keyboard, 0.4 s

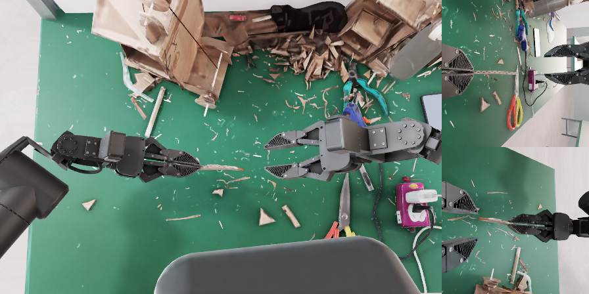R 96 671 121, -75 66 -1, -1 0 100, 35. L -58 755 113, 92 39 -8, -8 0 -100, 6. Camera 870, 0 98 20, 100 0 0

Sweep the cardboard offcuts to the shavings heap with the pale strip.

R> d18 r10 w1 l1 L> a17 f2 s6 e4 j3 x3
